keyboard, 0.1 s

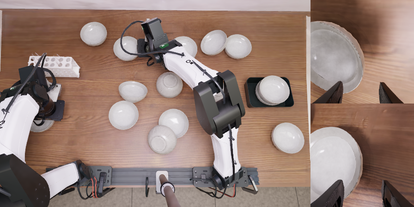R -42 703 450, -36 76 55, 93 29 21, 39. L -376 696 158, -29 96 -1, 96 29 1, 39. Camera 785, 1 96 28, 100 -1 0

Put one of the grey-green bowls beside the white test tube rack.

R> x1 L> x1
